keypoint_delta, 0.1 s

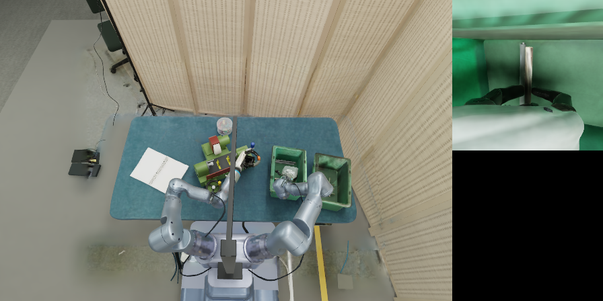R 320 1367 547, -4 96 -28, 14 29 95, 9, tips 1 107 99, -20 120 130, -26 79 87, -42 75 79, -59 69 78. L 147 1172 592, 99 0 12, -12 0 99, 23, tips 2 93 116, 21 117 144, 30 69 105, 44 68 91, 58 62 77. Camera 1407, -2 88 48, 100 2 0

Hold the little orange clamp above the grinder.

R500509500500502506498498490t500500500i500500500 L500500500502500478497500523t500500500m500500500
